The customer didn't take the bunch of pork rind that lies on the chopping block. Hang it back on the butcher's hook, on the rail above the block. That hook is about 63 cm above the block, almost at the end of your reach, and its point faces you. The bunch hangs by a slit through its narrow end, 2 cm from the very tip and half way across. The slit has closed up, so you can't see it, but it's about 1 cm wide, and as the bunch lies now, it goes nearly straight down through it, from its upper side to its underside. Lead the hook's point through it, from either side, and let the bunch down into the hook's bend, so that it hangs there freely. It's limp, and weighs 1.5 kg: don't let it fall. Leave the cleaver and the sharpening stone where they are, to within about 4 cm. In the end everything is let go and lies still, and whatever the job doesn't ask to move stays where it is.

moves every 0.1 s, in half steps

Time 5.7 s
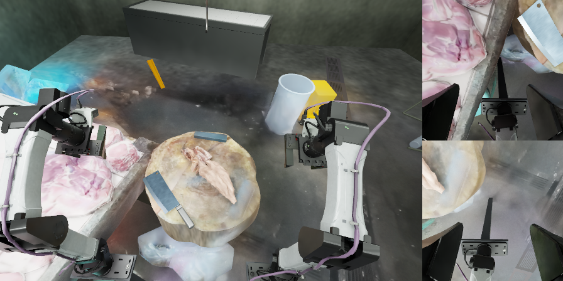C547 R577632349503588548600500494087 L400633355501588547600501497087

R478514504498496499500
R458526508496490499500
R436540512496486499500
R429538515499486498500
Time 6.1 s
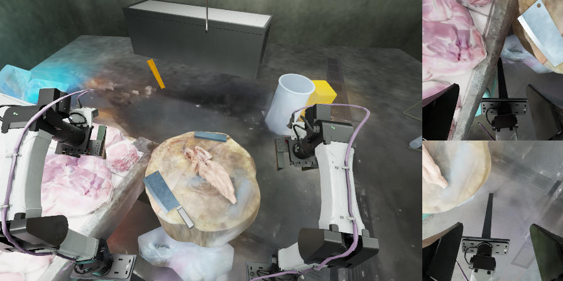C547 R570639350499590543600500503087 L400633355501588547600501497087

R433530516502488499500
R433526516505490497500
R432526518505490497500
R433528516502490499500
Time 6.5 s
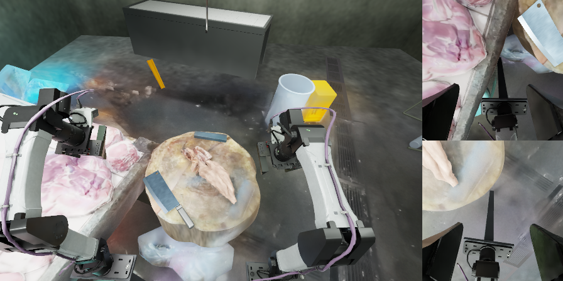C547 R560645352497592540599499512087 L400633355501588547600501497087

R432528518502490499500
R432536519501490498500
R434542520497490497500
R433548522494488498500
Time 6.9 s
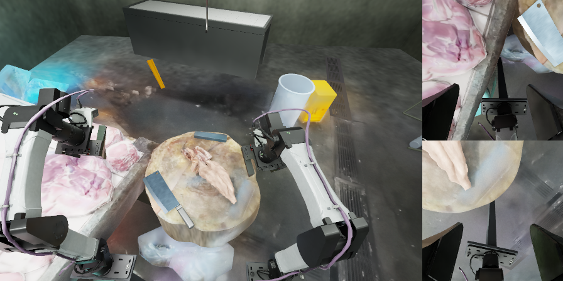C547 R548650353494592539598498522087 L400633355501588547600501497087

R431550523494486498500
R431550521494486498500
R430552519494484498500
R432554519492482498500
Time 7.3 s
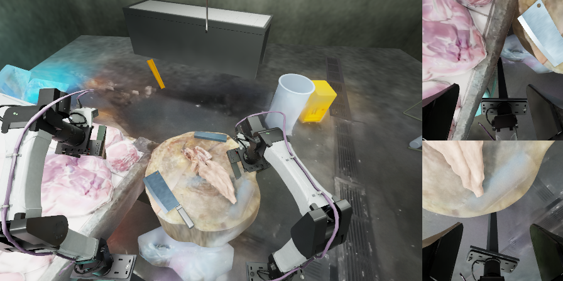C547 R537658356491593534595498532087 L400633355501588547600501497087

R435554516492480498500
R441556516490478497500
R449552512492478498500
R458546508492478498500
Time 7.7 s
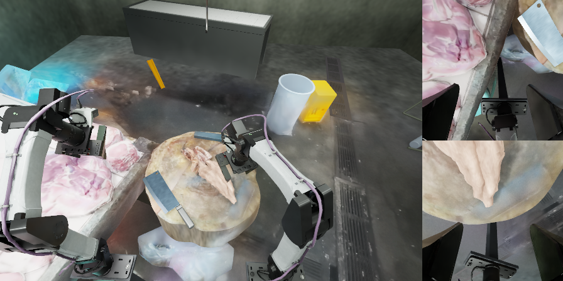C547 R528666359490595529591497541087 L400633355501588547600501497087

R465538506494478498500
R472530502494482498500
R478528498494484500500
R480526496494488500500
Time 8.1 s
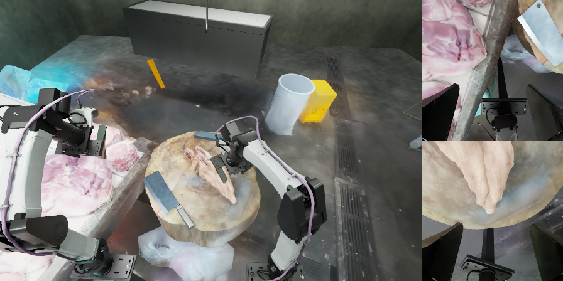C547 R524671361489596527588496547087 L400633355501588547600501497087

R483528495493488502500
R483530493493488502500
R484530491493488502500
R481528492493490502500
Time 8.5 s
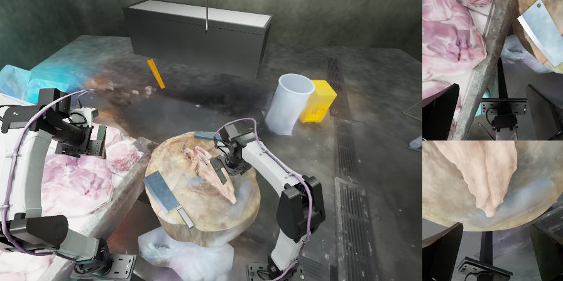C547 R524673361489596526587496549087 L400633355501588547600501497087

R481526492493490502500
R483520493493492502500
R486516490493492502500
R488512490493492502500
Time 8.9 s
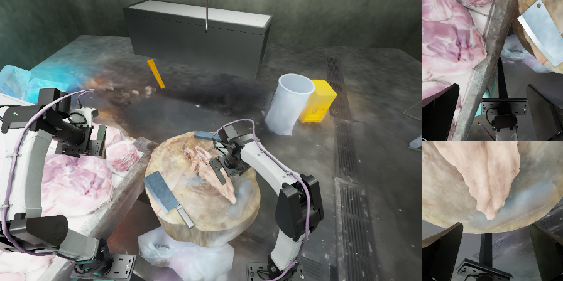C547 R523675361489596526586496550087 L400633355501588547600501497087

R489512488493492502500
R489512488493492502500
R491510489496494501500
R494508492
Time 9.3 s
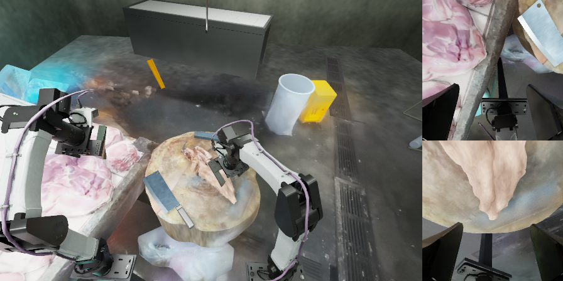C547 R522676360488596524585498553087 L400633355501588547600501497087

R497504495
hold
hold
hold
R510512503487500509500
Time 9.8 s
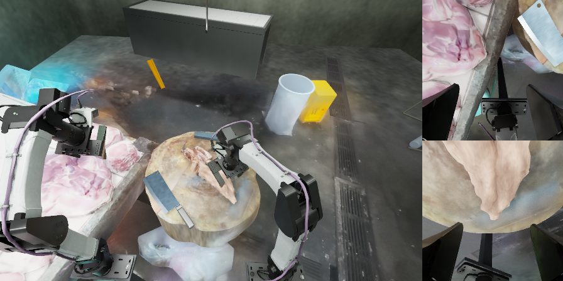C547 R521677360487596523584499554087 L400633355501588547600501497087

R521524506477498516500
R526540505464496525500
R529542507458496529500
R513538498457494533500
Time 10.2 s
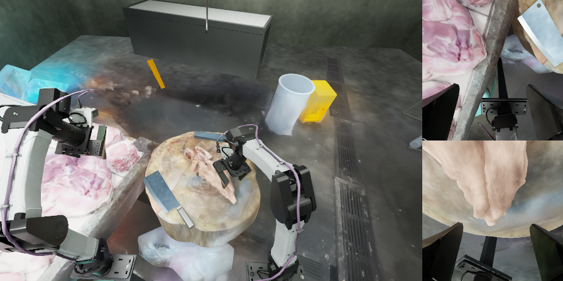C547 R525686362477597507584516552087 L400633355501588547600501497087

R500536487454492536500
R488532478457492533500
R484526477462494529500
R483516474470496524500
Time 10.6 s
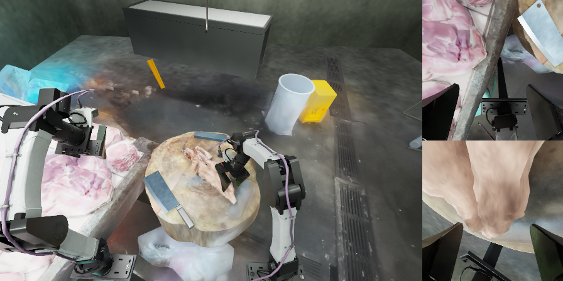C547 R524695361464592487578537550087 L400633355501588547600501497087

R485506479480498517495
R488500484486500511495
R494500486490502505500
R496502486491502503500
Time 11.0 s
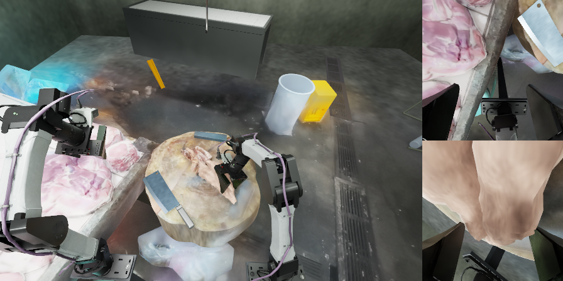C547 R522697360460590484575543550083 L400633355501588547600501497087

R498506487491502503494
R496512486491504502494
R496512486491504502500
R496512486493504502495
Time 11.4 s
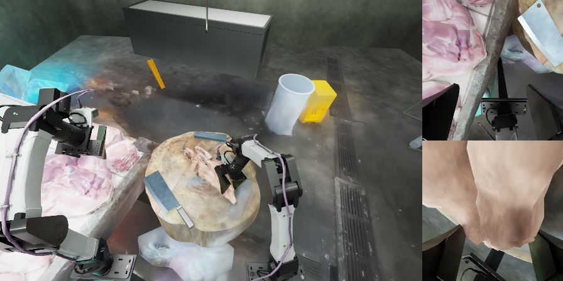C547 R522699360459590483575543550076 L400633355501588547600501497087

R493510488493504502495
R493506488493504502460
R493500489493502502460
R502502494494504498460
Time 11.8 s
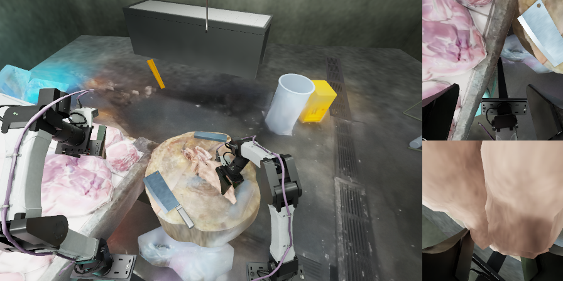C547 R520699358457588481574547549053 L400633355501588547600501497087

R506506500497504495460
R506506500497504495460
R506506500497504495460
R506506500497504495490
R506506500497504495490
R506506500497504495490
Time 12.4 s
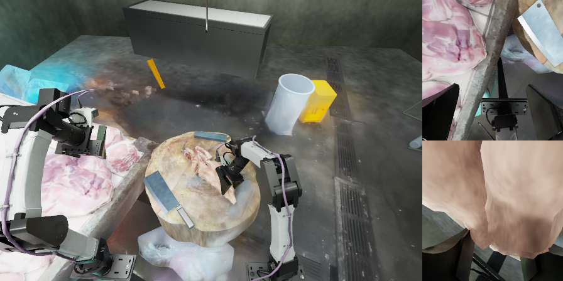C547 R520699358457588481574547549052 L400633355501588547600501497087

R506504500
R506506500
R506504502
R504504499
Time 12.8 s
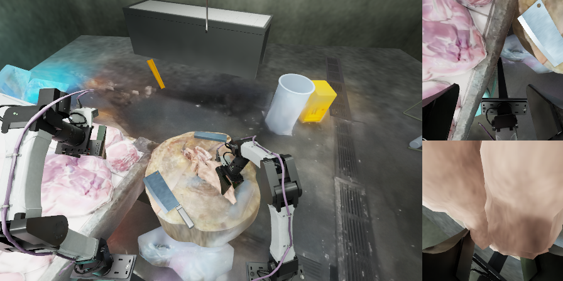C547 R520699358457588481574547548052 L400633355501588547600501497087

R504504499
R502504499
R504504501
R504504501
R504504499
R502504501
R502504501
R504504501
R510500503501492498490
R515498505501484496490
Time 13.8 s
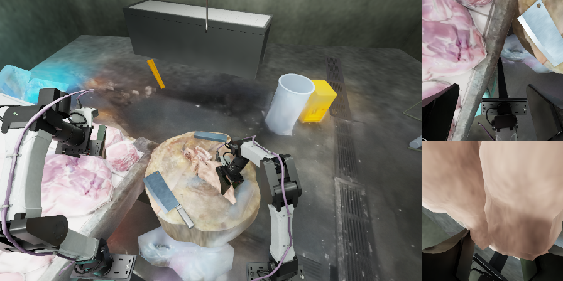C547 R520699358457588481575547547052 L400633355501588547600501497087

R524496509504470495490
R531494513506458493490
R541494518511448491490
R548492522515442490490
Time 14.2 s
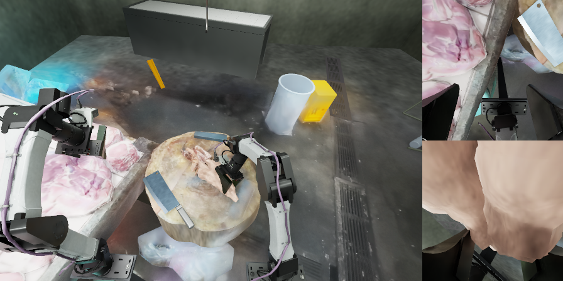C547 R522699360461588474568547556052 L400633355501588547600501497087

R553492524518438489490
R557490525519436487490
R561488526521434485490
R564486525522434483490
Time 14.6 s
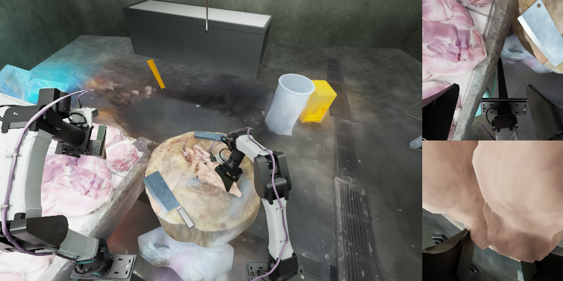C547 R524699364468591472552541575052 L400633355501588547600501497087

R567486526522434482490
R569484529523434480490
R571484529523436480490
R573482530521436479490
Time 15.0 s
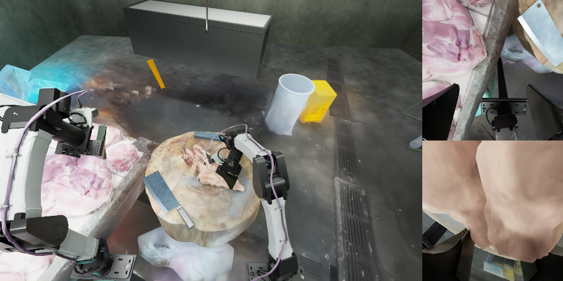C547 R527700368476594476533531589052 L400633355501588547600501497087

R574482532521434479490
R575482535523434480490
R575482537525434480490
R575482541527430479490
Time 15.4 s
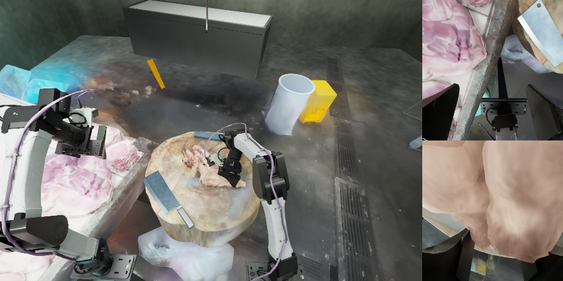C547 R529700371480595478513525596052 L400633355501588547600501497087

R579482550531426480490
R581484557533426479490
R581484566535426481490
R583486572539426480490
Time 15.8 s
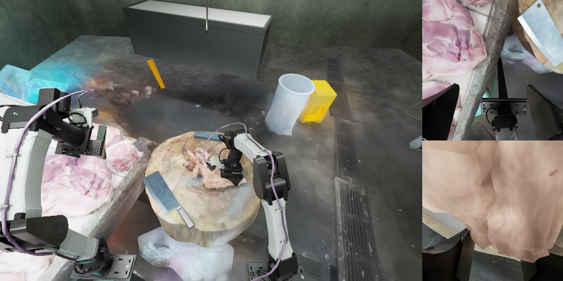C547 R530700372482596479488519597052 L400633355501588547600501497087

R584486577539426482490
R583488581539432482490
R581488580537442482490
R580490582537450482490
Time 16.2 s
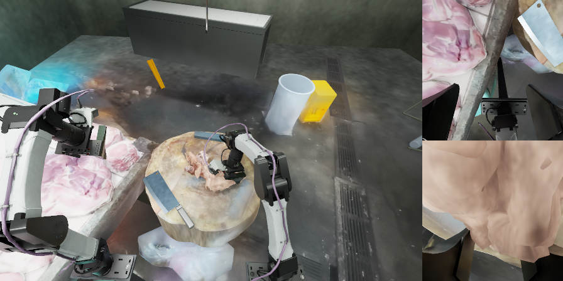C547 R531700374484597480466513593052 L400633355501588547600501497087

R578490583537454482490
R579492586537456482490
R578492583535464481490
R577494585537464482490
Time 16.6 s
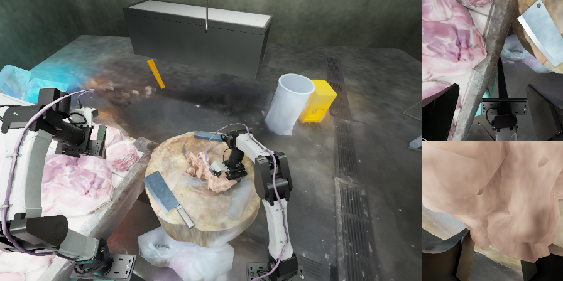C547 R532700376483597480452510587052 L400633355501588547600501497087

R576496589537464482490
R576496587535468481490
R575496585535474479490
R573496584535480479490
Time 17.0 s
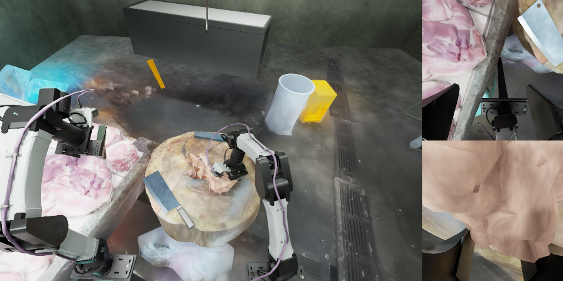C547 R532700377483597480446508584052 L400633355501588547600501497087

R574496582533484479490
R572496580533486479490
R572496580533486479490
R572496580533488479490
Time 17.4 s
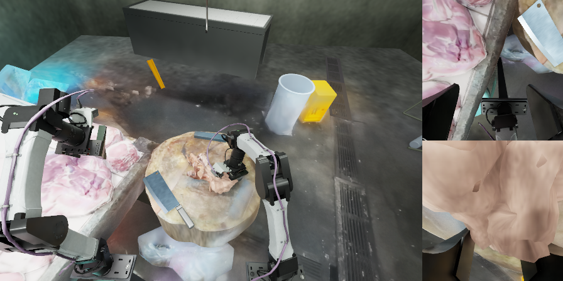C547 R532700377484597481444507583052 L400633355501588547600501497087

R572496580533488479490
R572496580533488479490
R572496580533488479490
R571496577533490479490
R571496577533490479490
R571496577533490479490
R571496577533490479490
R571496577533490479490
R571496577533490479490
R500500500500500500490
hold
R503500503
R503500505
R503500505502500501532
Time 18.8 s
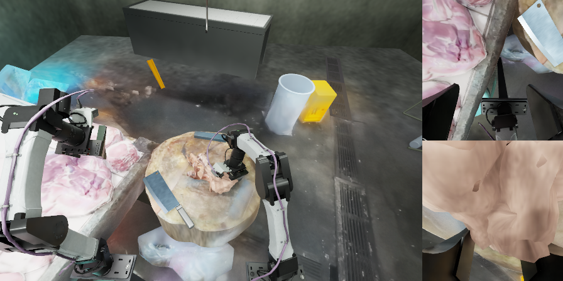C547 R532700377484597481444507582052 L400633355501588547600501497087

R503500505502498501532
R503500505502498501528
R496490499
R495482496500498506500
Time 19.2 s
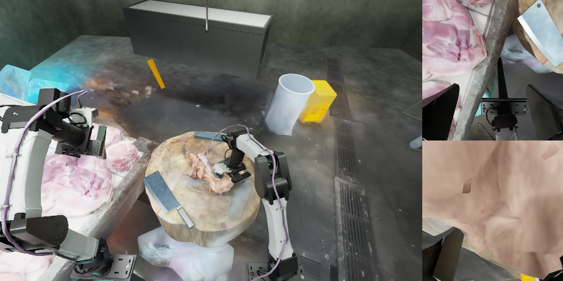C547 R534702378487597482444508582082 L400633355501588547600501497087

R495482496500498506500
R495482496
R495466496500498506505
R494448498500498506505
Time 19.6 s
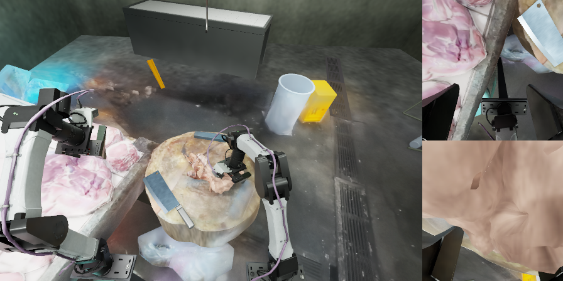C547 R534702378487597481444508583085 L400633355501588547600501497087

R498412501
R501382504
R505374497
R509380484493498502500
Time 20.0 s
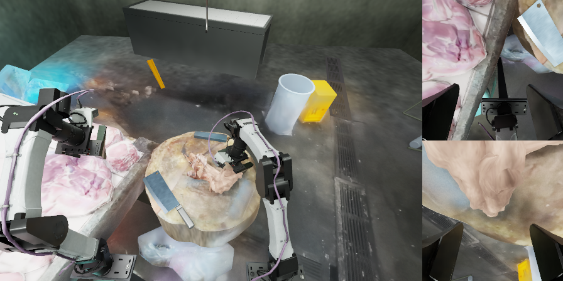C547 R534685384484598489445500583087 L400633355501588547600501497087

R507428471485498500500
R506470460480496498500
R505492456476496497500
R503494463480496498500
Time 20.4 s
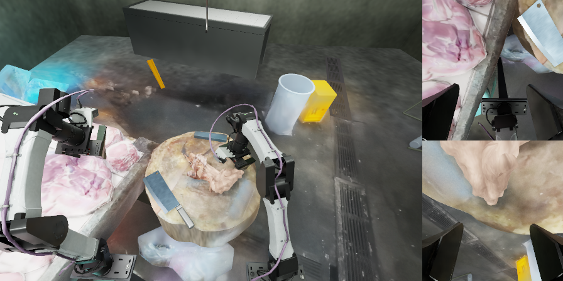C547 R534679384483598490445499583087 L400633355501588547600501497087

R503494468482496499500
R503494468482498497500
R505496468482498497500
R506498466481498494500
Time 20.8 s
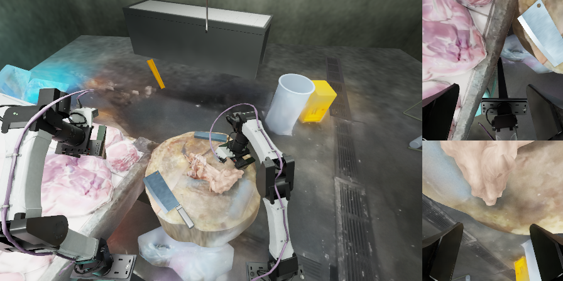C547 R534679384482598490444498583087 L400633355501588547600501497087

R508498467481500494500
R508498467481500494500
R508498467481500494500
R508498467481500494500
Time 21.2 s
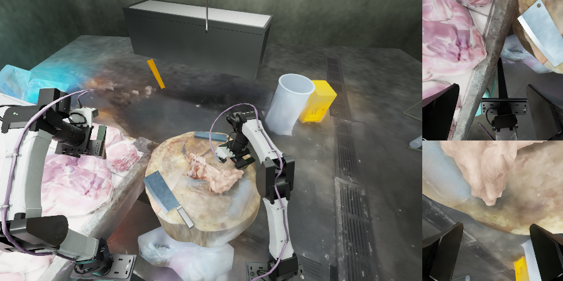C547 R534679384482598490444498583087 L400633355501588547600501497087

R508498467481500494500
R508498467481500494500
R508498467481500494500
R508498467481500494500
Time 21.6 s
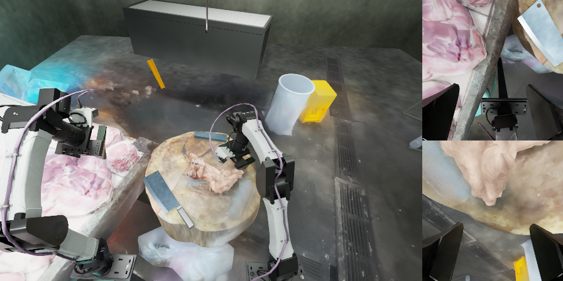C547 R534679384482598490444498583087 L400633355501588547600501497087

R508498467481500494500
R508498467481500494500
R508500465485502495500
R511502464483504493500
R511502464483508493500
R513502462484512491500
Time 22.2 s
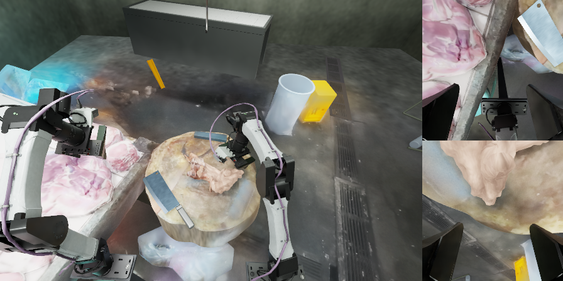C547 R534678384482598491444498583087 L400633355501588547600501497087

R517502463483520489500
R521502463483526487500
R523504463484532483500
R527504464485536481500
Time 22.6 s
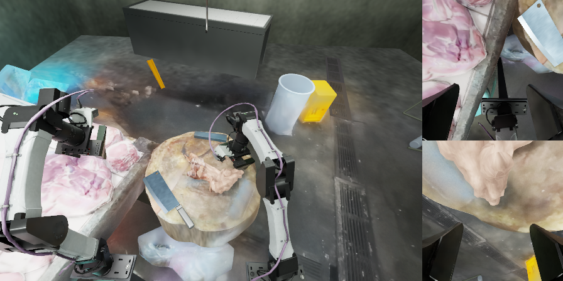C547 R534678384482598491452500588087 L400633355501588547600501497087

R529504465487540480500
R530504463488544478500
R529504465490548476500
R526498468495552476500
